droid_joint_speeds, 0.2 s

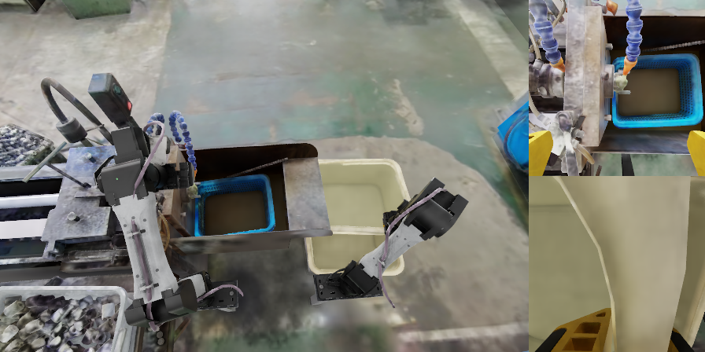R joints -50 126 52 -11 -3 45, 213 -467 312, 10 -2 -99, -99 9 -11, 4. L joints 13 76 99 -84 7 11, 274 275 754, 50 0 -87, 1 -100 1, 94. Camera -89 32 1397, 47 -2 -88, -7 -100 -1

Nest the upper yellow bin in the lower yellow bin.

[-0.35, -0.14, -0.37, 0.20, -0.07, -0.36, 1.00, 0.00, 0.00, 0.00, 0.00, 0.00, 0.00, 0.00]
